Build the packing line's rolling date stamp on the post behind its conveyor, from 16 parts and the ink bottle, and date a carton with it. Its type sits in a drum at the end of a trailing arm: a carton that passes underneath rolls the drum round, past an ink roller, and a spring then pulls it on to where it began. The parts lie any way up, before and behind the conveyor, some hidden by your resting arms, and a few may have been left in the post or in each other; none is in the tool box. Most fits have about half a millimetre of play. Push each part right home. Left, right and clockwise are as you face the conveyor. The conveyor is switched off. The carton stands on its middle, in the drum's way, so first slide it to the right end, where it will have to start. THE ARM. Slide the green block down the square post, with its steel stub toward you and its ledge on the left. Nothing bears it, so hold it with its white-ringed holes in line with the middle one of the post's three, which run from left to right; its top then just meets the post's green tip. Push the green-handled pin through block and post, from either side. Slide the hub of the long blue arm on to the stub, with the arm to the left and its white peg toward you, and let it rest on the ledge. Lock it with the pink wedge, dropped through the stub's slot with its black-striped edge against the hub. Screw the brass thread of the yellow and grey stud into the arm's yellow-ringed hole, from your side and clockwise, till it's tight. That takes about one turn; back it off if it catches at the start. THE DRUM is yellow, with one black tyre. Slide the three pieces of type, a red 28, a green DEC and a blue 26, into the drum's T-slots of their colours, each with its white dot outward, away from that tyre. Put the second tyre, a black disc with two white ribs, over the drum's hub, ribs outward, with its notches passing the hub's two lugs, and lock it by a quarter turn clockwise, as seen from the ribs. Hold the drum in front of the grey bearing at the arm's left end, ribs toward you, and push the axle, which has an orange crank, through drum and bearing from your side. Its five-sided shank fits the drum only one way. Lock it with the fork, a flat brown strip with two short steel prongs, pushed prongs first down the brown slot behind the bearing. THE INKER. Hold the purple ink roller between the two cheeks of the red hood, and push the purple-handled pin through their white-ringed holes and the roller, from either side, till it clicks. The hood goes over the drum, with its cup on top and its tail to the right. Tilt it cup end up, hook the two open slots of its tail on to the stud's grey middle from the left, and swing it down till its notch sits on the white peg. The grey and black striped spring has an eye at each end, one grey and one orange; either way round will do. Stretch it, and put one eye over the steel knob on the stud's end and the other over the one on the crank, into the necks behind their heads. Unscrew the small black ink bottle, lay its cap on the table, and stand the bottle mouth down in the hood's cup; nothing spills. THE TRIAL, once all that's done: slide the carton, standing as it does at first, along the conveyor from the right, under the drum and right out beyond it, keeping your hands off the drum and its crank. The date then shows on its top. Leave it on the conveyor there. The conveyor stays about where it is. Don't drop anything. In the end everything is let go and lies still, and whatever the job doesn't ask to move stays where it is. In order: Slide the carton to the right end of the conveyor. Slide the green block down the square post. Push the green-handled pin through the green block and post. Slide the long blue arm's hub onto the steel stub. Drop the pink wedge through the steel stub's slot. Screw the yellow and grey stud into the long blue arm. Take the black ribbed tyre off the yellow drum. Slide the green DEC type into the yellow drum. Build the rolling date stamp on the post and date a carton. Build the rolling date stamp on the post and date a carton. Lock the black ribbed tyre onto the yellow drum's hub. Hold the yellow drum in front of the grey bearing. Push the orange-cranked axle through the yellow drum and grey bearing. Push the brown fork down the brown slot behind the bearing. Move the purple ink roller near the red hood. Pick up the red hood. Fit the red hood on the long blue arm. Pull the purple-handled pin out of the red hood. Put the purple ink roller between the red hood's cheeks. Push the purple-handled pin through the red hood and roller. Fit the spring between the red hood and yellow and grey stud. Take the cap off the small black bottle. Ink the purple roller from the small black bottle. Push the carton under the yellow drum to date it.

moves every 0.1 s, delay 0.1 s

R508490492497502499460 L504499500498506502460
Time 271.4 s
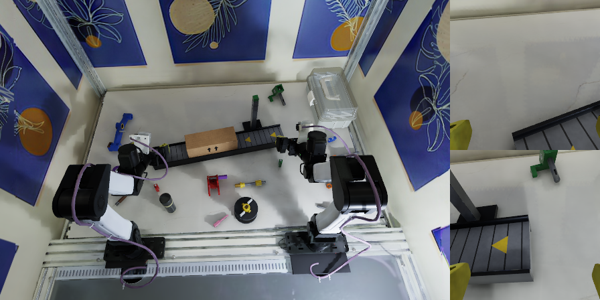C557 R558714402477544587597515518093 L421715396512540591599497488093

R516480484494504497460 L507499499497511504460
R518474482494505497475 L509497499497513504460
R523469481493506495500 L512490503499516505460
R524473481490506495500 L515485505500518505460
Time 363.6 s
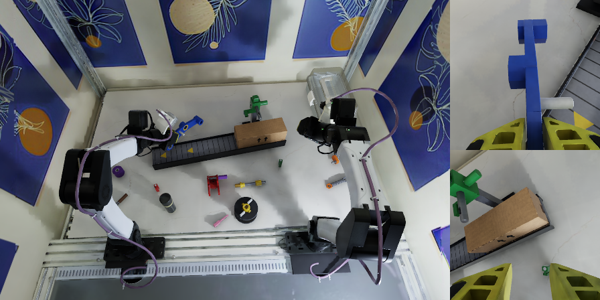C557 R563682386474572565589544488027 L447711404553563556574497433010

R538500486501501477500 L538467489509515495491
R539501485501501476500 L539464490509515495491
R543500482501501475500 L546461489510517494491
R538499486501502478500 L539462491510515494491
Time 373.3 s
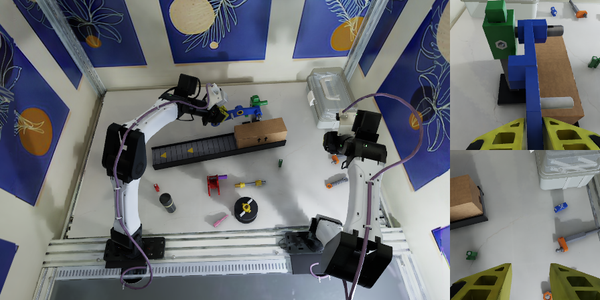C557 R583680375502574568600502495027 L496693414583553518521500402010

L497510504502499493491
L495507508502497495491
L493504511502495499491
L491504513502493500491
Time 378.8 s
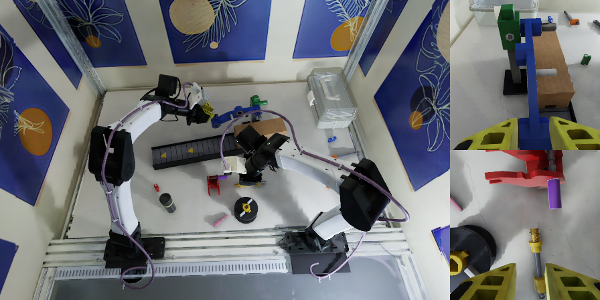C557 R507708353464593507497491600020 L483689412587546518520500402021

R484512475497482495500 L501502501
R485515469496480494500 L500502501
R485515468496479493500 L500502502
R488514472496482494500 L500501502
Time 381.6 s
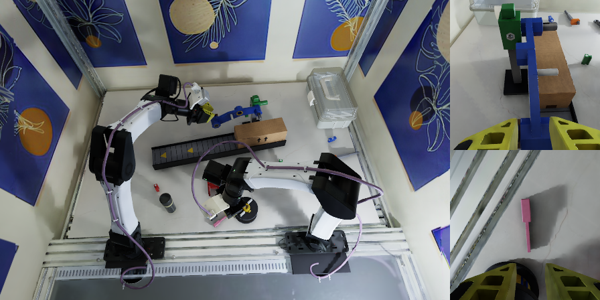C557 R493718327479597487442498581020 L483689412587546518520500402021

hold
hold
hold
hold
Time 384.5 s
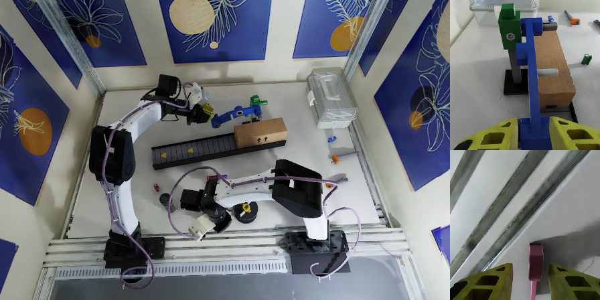C557 R487732320500600499434500576025 L483689412587546518520500402021

hold
hold
hold
hold
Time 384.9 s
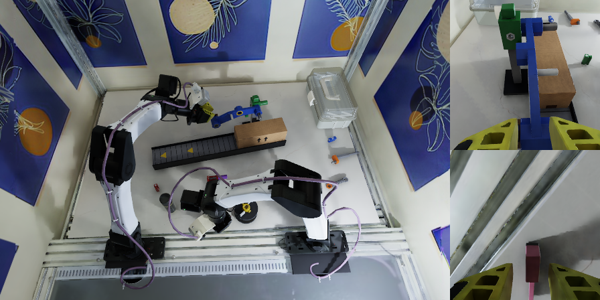C557 R487732321500600501435499576025 L483689412587546518520500402021

R500499501
R500498502499501501500
R500498502
R500498502
R500498502
R500498502
R500498502
R500498501
R500498501
R500498501
R500498501
R500498501
R500498501
R499498500
R499498500
R499498499
R499498500
R499498500
R499498500
R499498500
R499498499
R499498500
R499498500
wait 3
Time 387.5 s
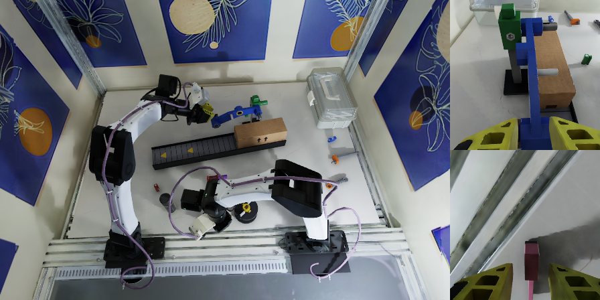C557 R487732321500600501436499577025 L483689412587546518520500402021

hold
hold
R500500499500499500475
R500500499500500500475
R500500499500500500490
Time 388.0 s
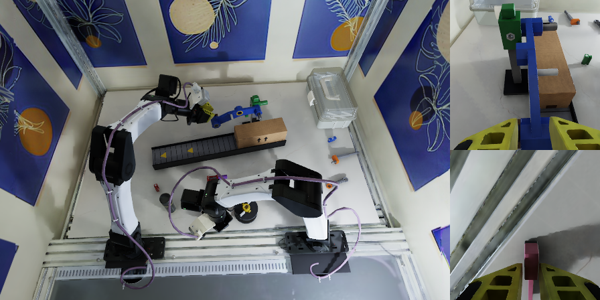C557 R487732321500600501436499577010 L483689412587546518520500402021

R500500499500500500492
R500500499500500500492
R500500499500499500492
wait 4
R500489500
R500478500
R499465503502505505492
R497455506504509510492
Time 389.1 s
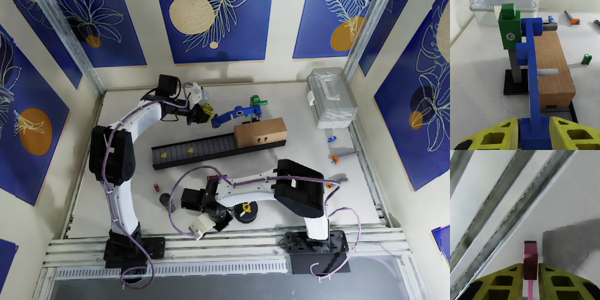C557 R487730321498600501436498577009 L483689412587546518520500402021

R497454510505514514492
R499458514506518515492
R503468518506520514492
R505475523507522514491
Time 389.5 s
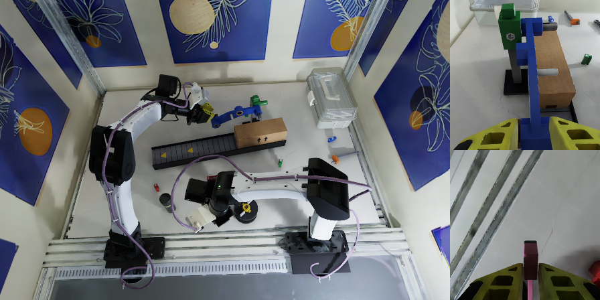C557 R485714322481598505445485582009 L483689412587546518520500402021

R503476527508522515491
R499474530509523518491
R498472532509523520491
R498472534509523520491
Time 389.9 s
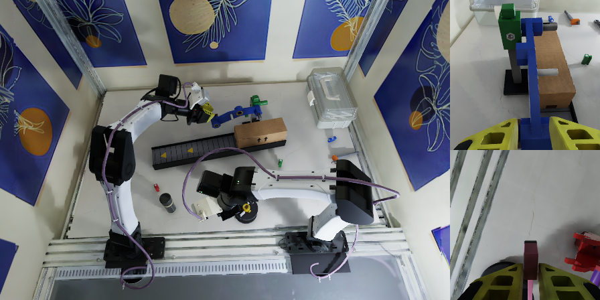C557 R488706327469594513463475589009 L483689412587546518520500402021

R499472536509523521491
R499472538510523521491
R500472539510523522491
R500471541510523522491
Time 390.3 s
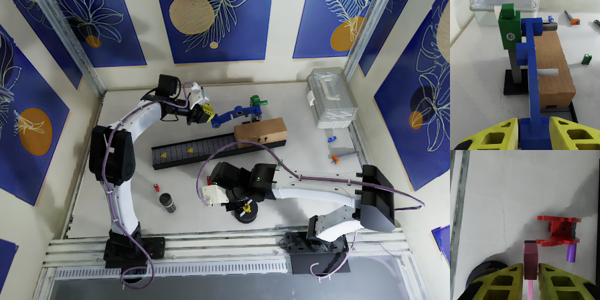C557 R491699335456586525485465593009 L483689412587546518520500402021

R501470543510523523491
R502469544510523523491
R503468544510523524491
R503467544511523525491
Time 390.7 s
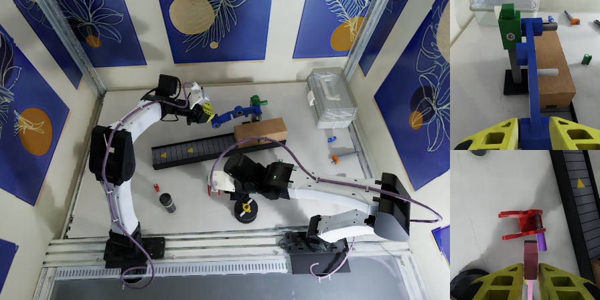C557 R494693344448576539508459591009 L483689412587546518520500402021

R504467545511523525491
R506466546511523525491
R507464548511523526491
R508463548512523526491
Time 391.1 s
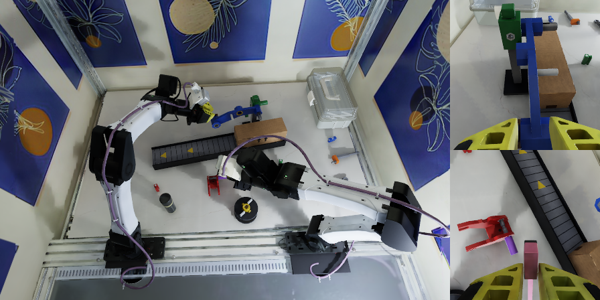C557 R498689354444563553532457585009 L483689412587546518520500402021

R510462549512523527491
R511461549512523527491
R514461550512523528491
R516460550513523528491
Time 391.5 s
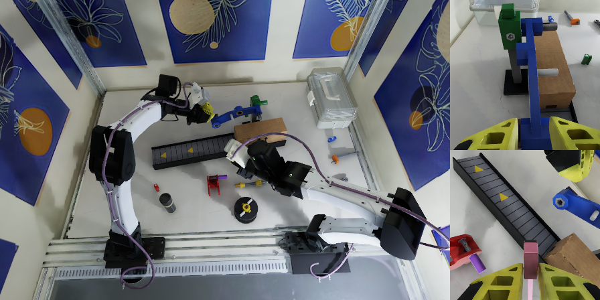C557 R502684366445549568555460574009 L483689412587546518520500402021

R518461551513522528491
R519462551513522527491
R513469540511517522491
R513474539510516520491
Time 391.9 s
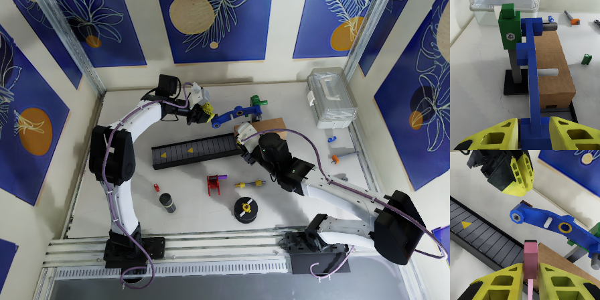C557 R508677379451533581575468558009 L483689412587546518520500402021

R517476541510516521491
R516478538509515519491
R519479539510516519491
R520478540511516520491
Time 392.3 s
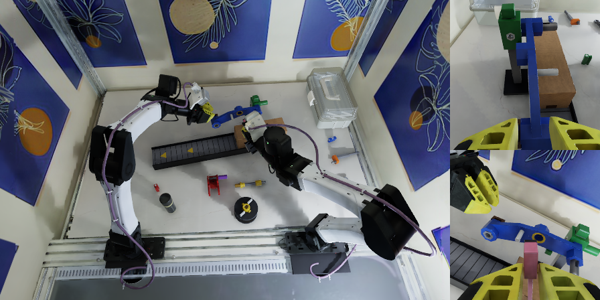C557 R513674388458524587585476547009 L483689412587546518520500402021

R521479538510515519491
R525481540510516519491
R524480538511515520491
R524480539511515519491
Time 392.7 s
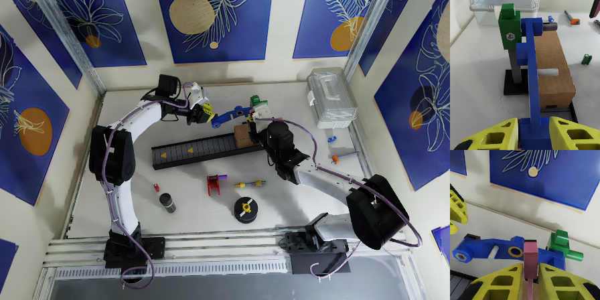C557 R518674398466516593592485536009 L483689412587546518520500402021

R517480529510511516491
R513482524511509514491
R511483521511508513491
R511489521510508512491
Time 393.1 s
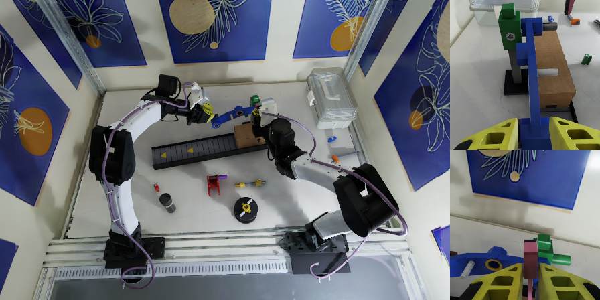C557 R523675405472510596596492528009 L483689412587546518520500402021

R511492519508508510491
R508493514508507509491
R507494511507506508491
R507497510506505507491
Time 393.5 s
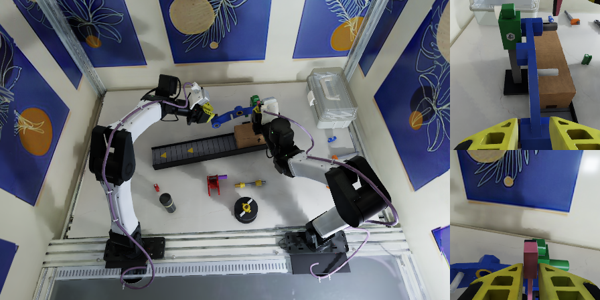C557 R524676408475507596597496526009 L483689412587546518520500402021

R507500508505505506491
R507503508505505505491
R506504507504505505491
R506501507504505505491
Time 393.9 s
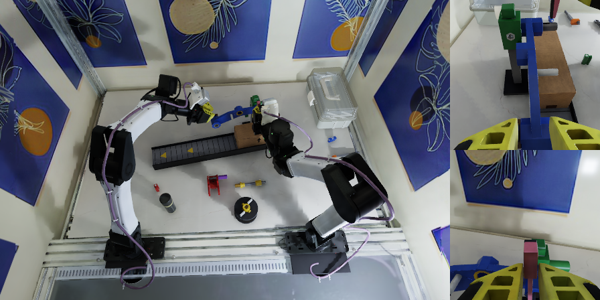C557 R524677409475505597597497525009 L483689412587546518520500402021

R507497507504505505491
R507495506505505505491
R507496506504505505491
R507496506504505505491
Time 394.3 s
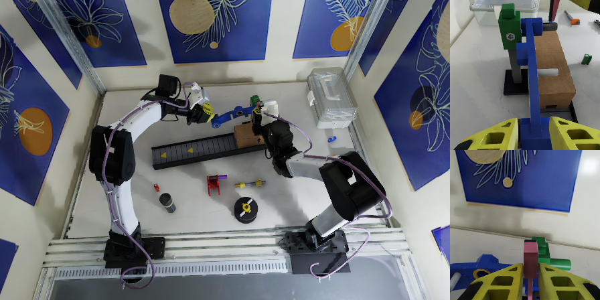C557 R524678409475504597597497525009 L483689412587546518520500402021

R507497507504505504491
R506497506503504504491
R505494504503503503491
R503492502503502503491
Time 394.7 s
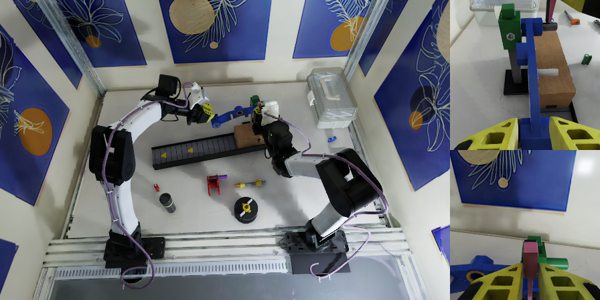C557 R525679411478503597597499522009 L483689412587546518520500402021

R501494501503501502491
R500497500
hold
R499502500
